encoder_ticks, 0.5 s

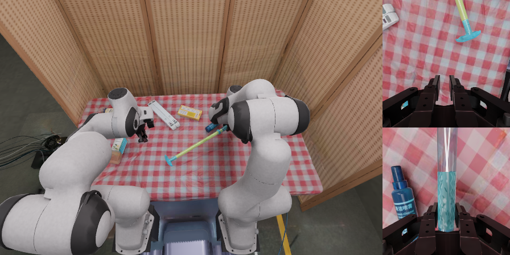R joints 4 14 -2 -140 2 155 12, 495 -237 77, 2 1 -100, -84 -54 -2, 24. L joints -2 -36 -4 -163 -10 129 33, 330 201 237, 3 -10 -99, -97 -22 0, 16. Camera -191 -29 1116, 55 0 -84, 0 -100 0
2088,2208,2024,461,2075,3807,2183,24,2021,1640,2006,192,1937,3514,2423,16

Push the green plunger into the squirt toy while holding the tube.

2072,2177,2000,524,2064,3699,2240,0,1959,1806,1975,135,1809,3765,2353,0
